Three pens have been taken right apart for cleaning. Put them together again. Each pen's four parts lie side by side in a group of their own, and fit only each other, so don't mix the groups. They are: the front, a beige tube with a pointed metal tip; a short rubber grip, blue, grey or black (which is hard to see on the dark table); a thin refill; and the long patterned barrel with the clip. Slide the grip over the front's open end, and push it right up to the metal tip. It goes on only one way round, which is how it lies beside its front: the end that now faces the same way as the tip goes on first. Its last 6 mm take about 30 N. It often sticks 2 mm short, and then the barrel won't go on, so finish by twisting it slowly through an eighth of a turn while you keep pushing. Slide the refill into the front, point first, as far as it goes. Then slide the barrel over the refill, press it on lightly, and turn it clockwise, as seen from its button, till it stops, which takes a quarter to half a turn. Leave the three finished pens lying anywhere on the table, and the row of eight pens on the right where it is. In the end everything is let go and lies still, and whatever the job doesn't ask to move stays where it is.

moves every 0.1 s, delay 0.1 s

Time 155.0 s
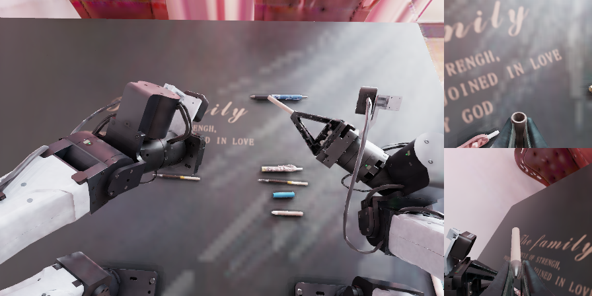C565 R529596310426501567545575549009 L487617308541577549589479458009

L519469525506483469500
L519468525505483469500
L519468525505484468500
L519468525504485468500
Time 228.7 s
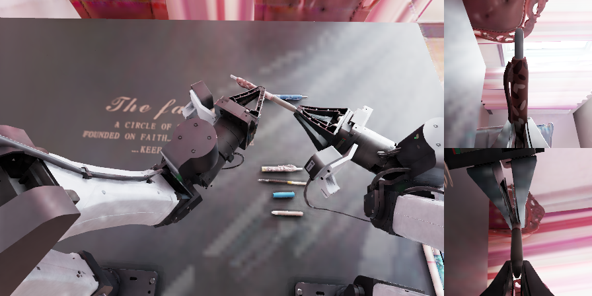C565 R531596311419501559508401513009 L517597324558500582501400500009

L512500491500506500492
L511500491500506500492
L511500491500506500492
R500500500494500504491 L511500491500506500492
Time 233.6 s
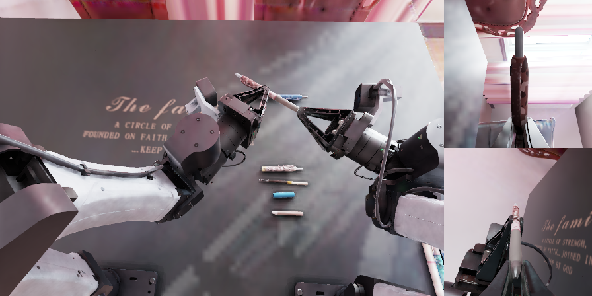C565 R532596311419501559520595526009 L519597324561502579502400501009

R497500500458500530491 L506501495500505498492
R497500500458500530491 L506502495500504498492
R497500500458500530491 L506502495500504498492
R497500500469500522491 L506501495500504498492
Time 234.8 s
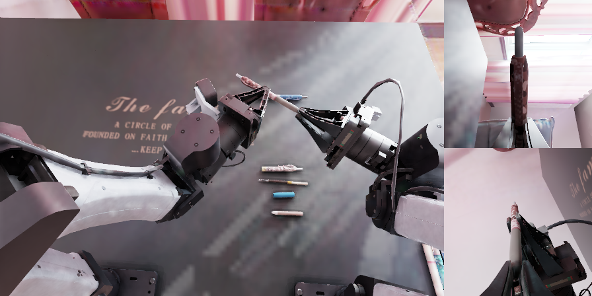C565 R532596311419501559474589463009 L519597324562502579501400502009

R497500500 L506500495501504499492
R497500500 L506500495501504499492
R497500500 L506500495501504499492
R497500500 L506500495501504499492
R497500500501500500514 L499500500501500499492
R497500500502500499513 L493501506501496499492
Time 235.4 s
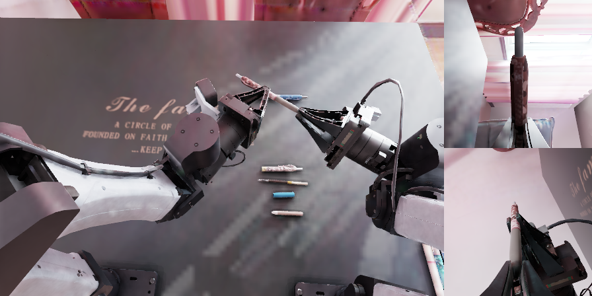C565 R532596311419501559474589462010 L519597324562502579501400502009

R497500500503500498511 L493501506501496499492
R503500502504501497500 L481501516501488499492
R508500500504502497500 L471501525500484498492
R512500497505502497500 L465500530500483498492
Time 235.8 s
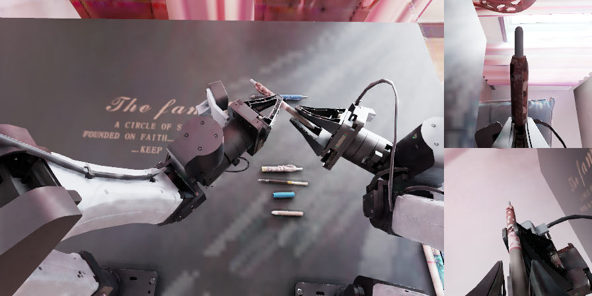C565 R530596311418501557473587460021 L524597319571502570502400502009

R512500494508503493500 L459502530498482501492
R511501491510503490500 L454504530496481504492
R507504486513503483500 L450508523490480509492
R506508485515503478500 L446513517486480514492
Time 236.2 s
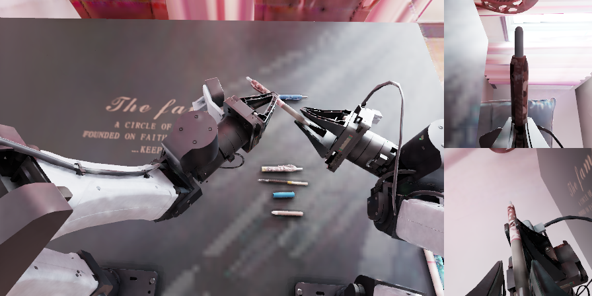C565 R532596310419502559474588461021 L522597321571504570503400503009

R506514484515503474500 L443521511482480518492
R506521485513503473500 L441532509479479522492
R506525486510502472500 L441541506477479524492
R506525487510501471500 L441543505477480525492
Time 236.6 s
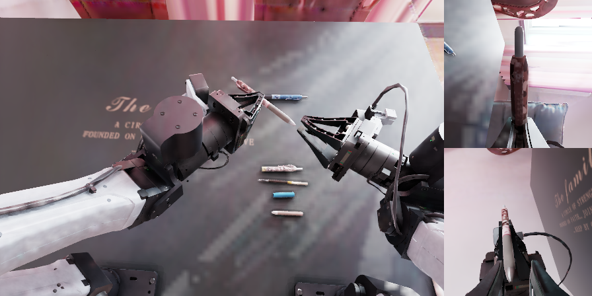C565 R532596305422511561494597476021 L514596318568521570514402515009

R506522488510499470500 L441538504478480525492
R506518489511497469500 L441533504479480525492
R506516489511495469500 L440531501480480525492
R505516488510493469500 L439531499480480525492
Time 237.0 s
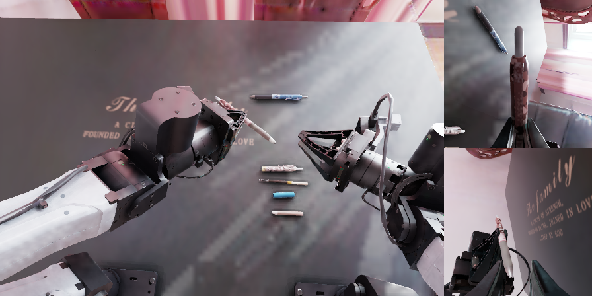C565 R533601301425524562516597482021 L507603314562545565530411533009

R504515488510491469500 L438532497480481525492
R503514487510490469500 L438531495480481525492
R503513487510488470500 L438529494481482525492
R504512487510487470500 L439528493481482526492
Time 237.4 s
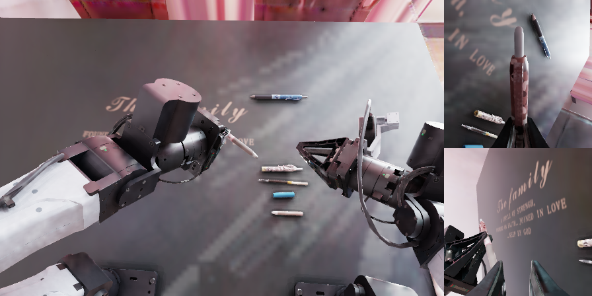C565 R533606297430541558544589490021 L498610308549570552544428554009

R504511489510486471500 L439527492481483526492
R504510489509485471500 L439528491481483526492
R504509489509484472500 L438531490480484527492
R505508490509483472500 L438532488480485527492
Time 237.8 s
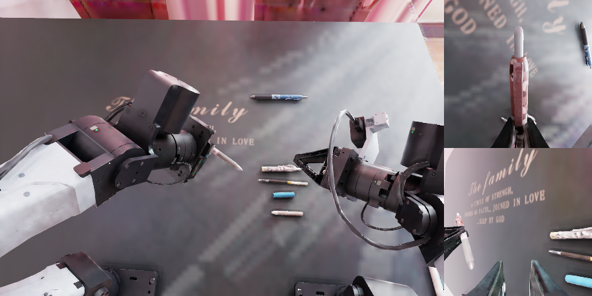C565 R532609293435555552565576501021 L491615302537585538551448568009

R505508490509482473500 L440530488480486527492
R505508490508481474500 L441529487480487527492
R505508491507480475500 L442528487480488527492
R505508491506480476500 L442529486479489527492
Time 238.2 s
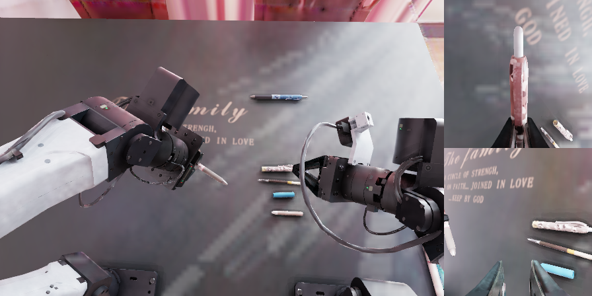C565 R532612290441567545580558517021 L483623297523596518554472579009

R505508491506479476500 L446528488483490525492
R505508491506478477500 L450527491487491523492
R505507492506478478500 L457525495494492520492
R505507492505477478500 L461526499498493518492
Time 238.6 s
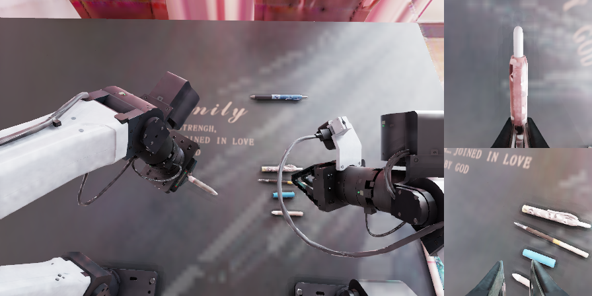C565 R532614287448577537585542532021 L478630293515599502554491584009

R505506492505477479500 L462526501500493517492
R505506493504476479500 L463525503500493516492
R506507493503476480500 L464521505501493516492
R506506493503475481500 L465518505502493516492
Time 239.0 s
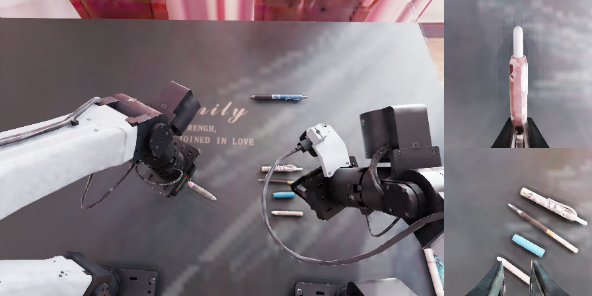C565 R532617284457586528582523552021 L477635292513599498554495584009

R506506493502475482500 L464514504502494516492
R505506493502475482500 L464512503502494516492
R505506493501474483500 L463511503501494517492
R505506492501474483500 L463511502501493517492
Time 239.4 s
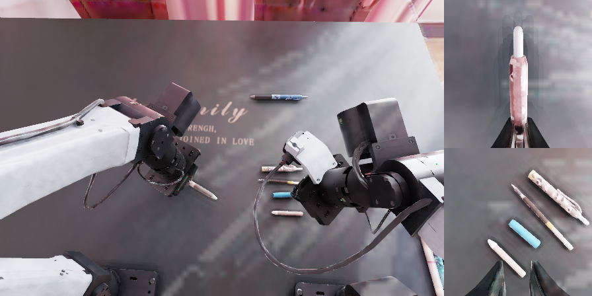C565 R532620281467592519571510570021 L477636292514599499554494584009

R506505493500474484500 L463511502501493517492
R505505493499473484500 L463510502501493517492
R506505494499473485500 L466509502501494516492
R505506493498473485500 L471506503502496515492
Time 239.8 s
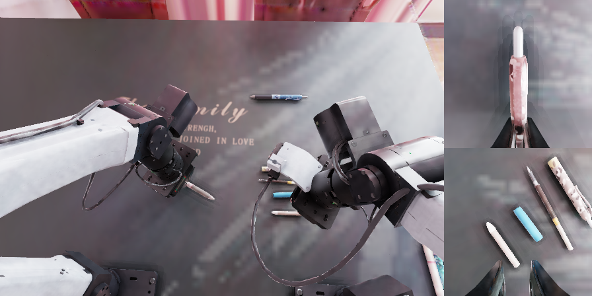C565 R532622279478597512553502585021 L475638292511599498552496585009

R506506493498473486500 L477503503503497513492
R505505493497473486500 L482501503503498510492
R506505493496473487500 L486500503503499508492
R506505493495472487500 L490500504502500506492
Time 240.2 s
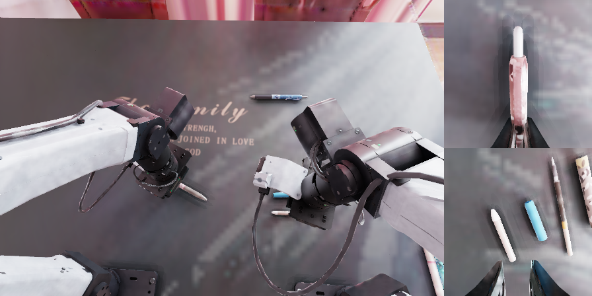C565 R532624278489599506531498595021 L470639292504600498550500587009

R506506494496477489500 L494499503502500504492
R506506494496481491500 L497499502
R506505495497486494500 L500499502
R505503496497490496500 L501499501
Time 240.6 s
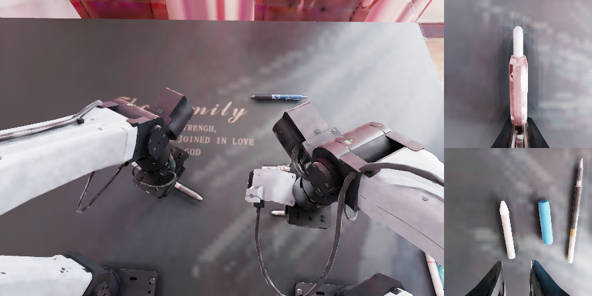C565 R532627276498600502512498599021 L468639292499600500549501587009

R505501496497493497500 L502499501
R504501496497494498500 L502499501
R504501496497495499500 L502499501
R504500496497496499500 L502499501
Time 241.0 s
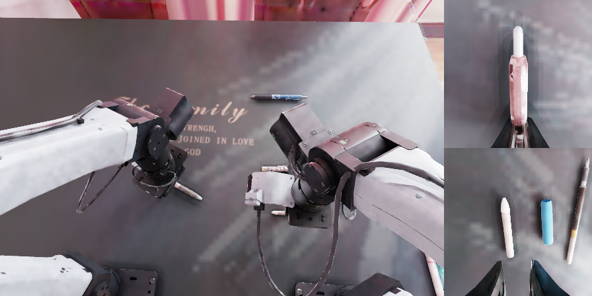C565 R533627276500600502508498600021 L468639292499600500549501587009

R503500496497497499500 L502499501
R502500497498498499500 L502499501
L502499501
L502499501
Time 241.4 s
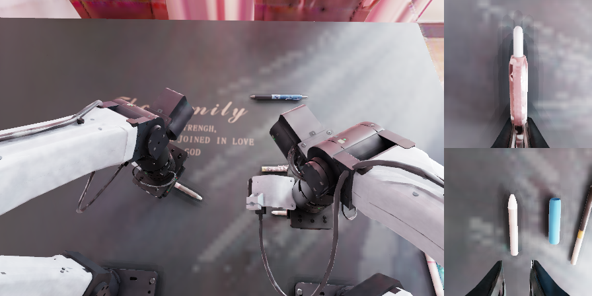C565 R533627275501600499504501600021 L468639292499600500549501587009

L502499501
L502499501
L502499501
hold
R500500500500501501507 L501499501500500499514
R500500500500501501507 L501500501500500499514
L500500500500500500512
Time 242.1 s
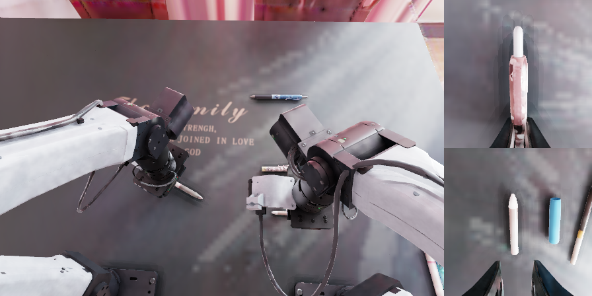C565 R533627275501600499504501600026 L468639293499600500549501587016

hold
hold
hold
L500491500
L500482500
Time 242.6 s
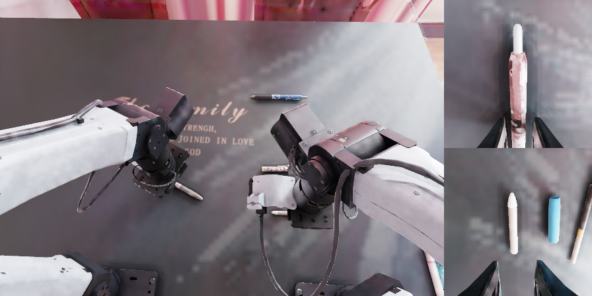C565 R533627275501600499504501600027 L468639293499600499549501587022

R499494499 L502477501502501497500
R499488498 L503476501505503494500
R500496498 L506478501508506489500
R500507498 L510479503510508485500
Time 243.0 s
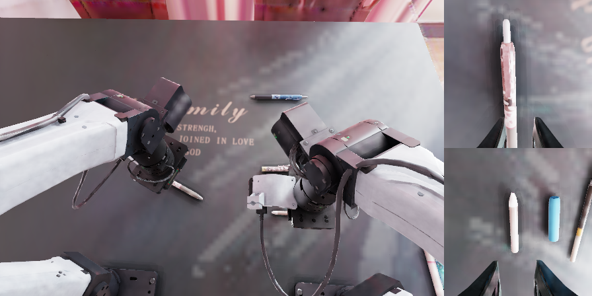C565 R533626275500600500504500600027 L469633294503600504550495587022

R500511497 L514482504512510483500
R500510497 L517484506514512482500
R500506499 L520485509516513481500
R500505499 L522484512517514481500
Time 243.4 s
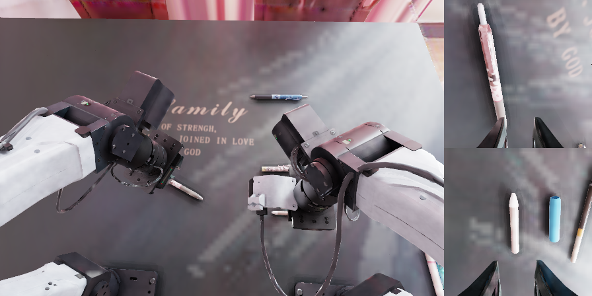C565 R533627275500600500504500600027 L472626294517598512553481582022

R500505498 L523484514519514481500
R500505498 L524483515520515481500
R500505498 L525482515522515482500
R500503498 L525480517523515482500
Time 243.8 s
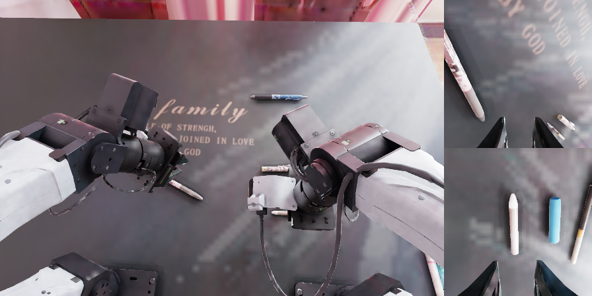C565 R533627275500600500504500600027 L477622297537590524557457570022

L526479517524516483500
L526478518525516483500
L526476518526516483500
L526475518527516483500
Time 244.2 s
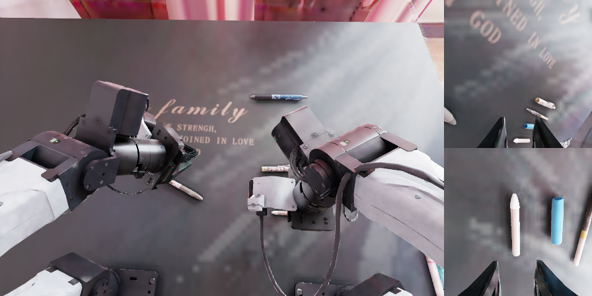C565 R533628275500600499504501600027 L483618300553578533557438554022

L526473519529516484500
L526472519530516484500
L525470518531515485500
L525470518532515485500
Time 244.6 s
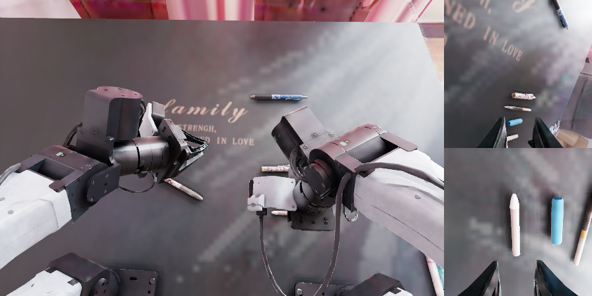C565 R533628275500600499505501600027 L489614303567563539554423533022

L524470517532515486500
L524471516532515487500
L523469515533515488500
L523468514534515488500
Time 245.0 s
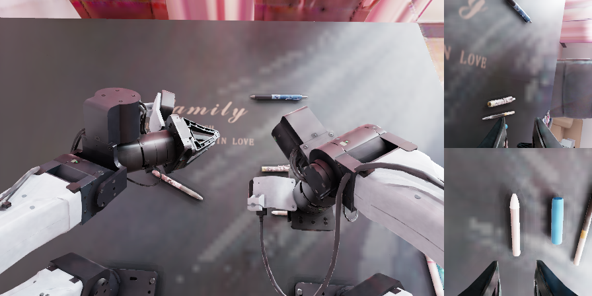C565 R533628275500600499505501600027 L495610307578547542548413510022

L522468512535515488500
L522468510536515488500
L521467508537515489500
L519466506536514490500
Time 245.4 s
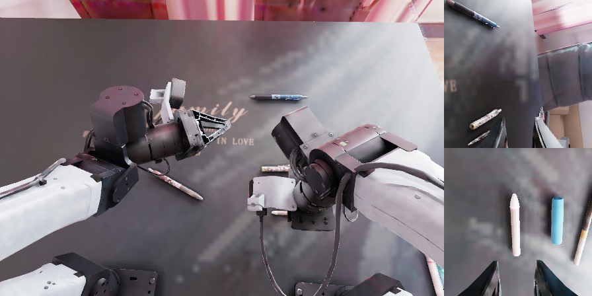C565 R533628275500600499505501600027 L501607312586531541540409485022

L514468503531511491500
L512469501529510492500
L511472500527509493500
L511474500526509493500
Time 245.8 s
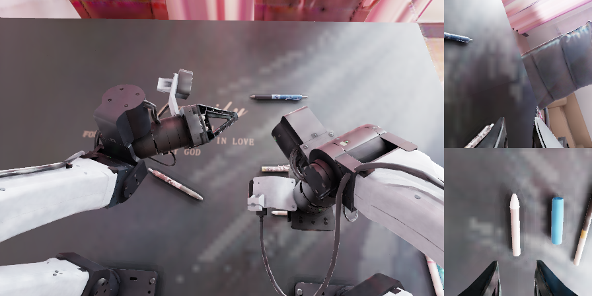C565 R533628275500600499505501600027 L504603314591518538532412464022

L509476500524507494500
L509474501524507494500
L510472501524507494500
L509474501522506495500
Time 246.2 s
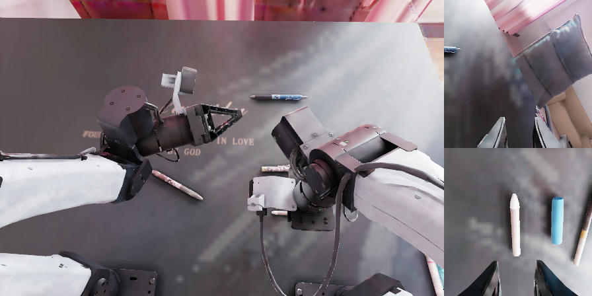C565 R533628275500600499505501600027 L506602315593511535528417452022

L507478499518505496500
L505481497514504496500
L504484496512503497500
L504486497511503497500
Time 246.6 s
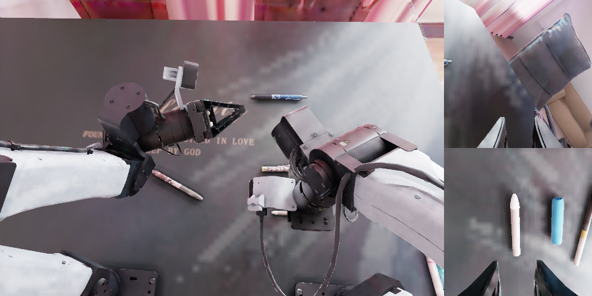C565 R533628275500600499505501600027 L507599316594506534525420445022

L503487497510503497500
L503488497509502497500
L502490497507501498500
L502492498505501499500
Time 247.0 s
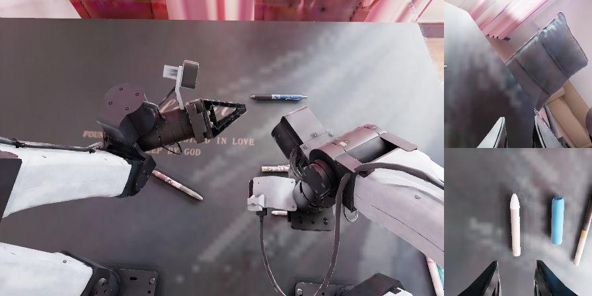C565 R533628275500600499505501600027 L508597315595503532523423440022

L500496499
L499498500
hold
hold
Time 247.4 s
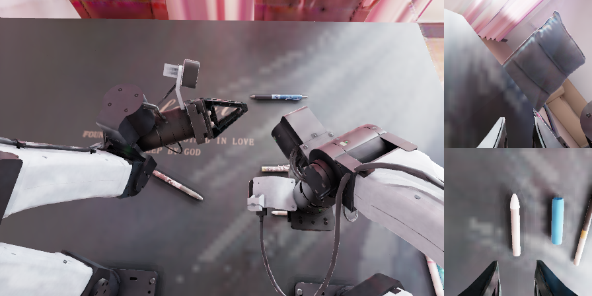C565 R533628275500600499505501600027 L508596315595501531521425437022

hold
hold
hold
R499500500
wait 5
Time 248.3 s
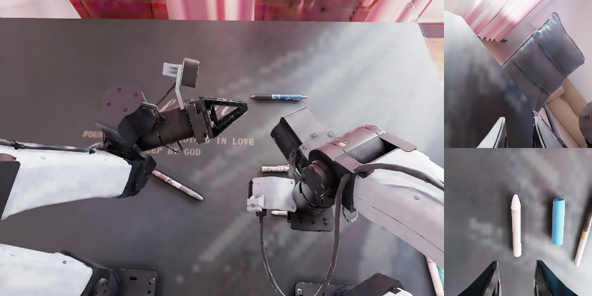C565 R533628275500600499504501600027 L508595315595501531521425437022

hold
hold
hold
hold
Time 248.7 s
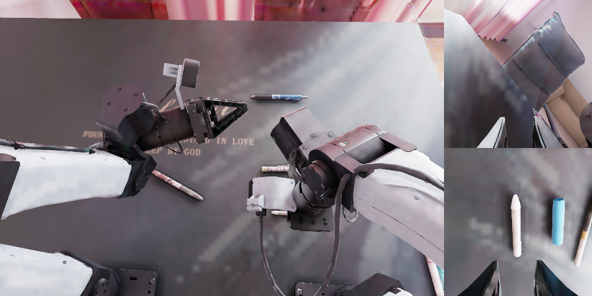C565 R533628275500600499505501600027 L508596315595501531522425437022

R500506500
R499511500
R499518500
R498521502
R497518504
R496515506
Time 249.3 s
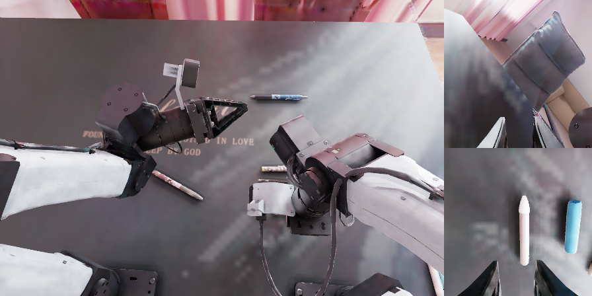C565 R534632273501600497505502600027 L508596315595501531522425438022

R496513507503500501500
R497513506
R498512505
R498511505
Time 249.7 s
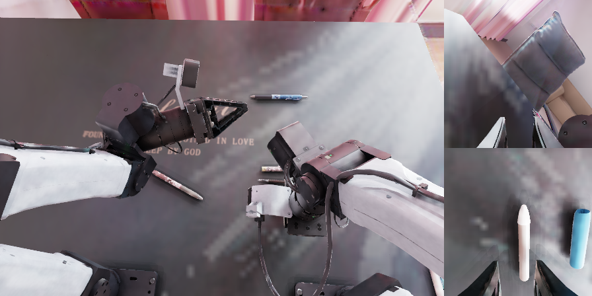C565 R534636273501600498505502600027 L508596315595501531522425438022

R498510505
R498511504
R498508504
R499506504
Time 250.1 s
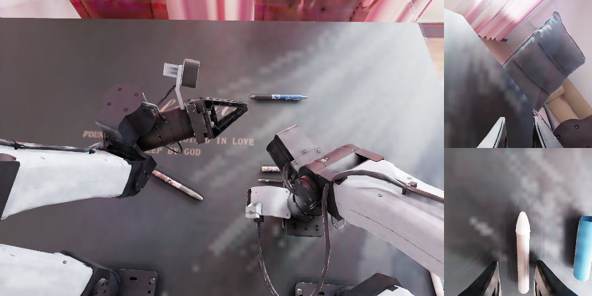C565 R533639273501600498505502600027 L508596315595501531522425438022

R499503504
R499503504
R499503504
R499503504
R499503503
R499503503
R499503503
R499503503
R499503503
R499503503
R499503503
R499503503
R499503503
R499503503
R499503503501499500472
R499503503501499500472
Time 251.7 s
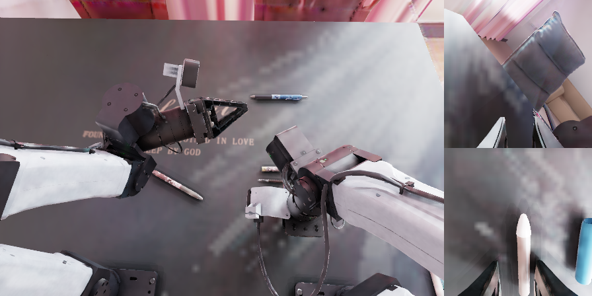C565 R533639274501600499505501600019 L508596315595501531522425438022

R500503499499499500488
R501503496498499500493
R501503496498499500493
R501503496498500500493
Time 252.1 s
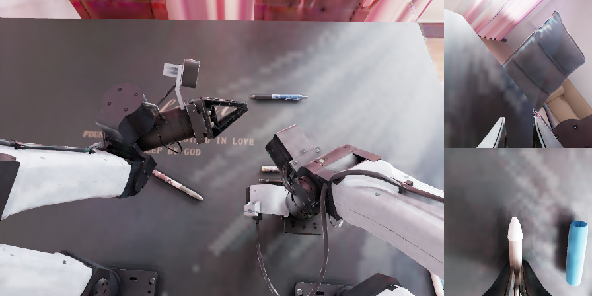C565 R533639275500600501505499600007 L508596315595501531522425438022

R501496496
R501489496
R501480499501498501493
R500472503505497502493
R498465511512495505493
R498463516517493506493
R499465519520492506493
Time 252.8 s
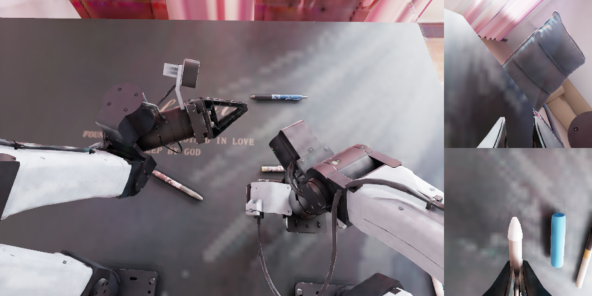C565 R532633277496600508503492600007 L508596315595501531522425438022

R500467522522492506493
R501470525523492505493
R501472527524492505493
R500474529525492504493
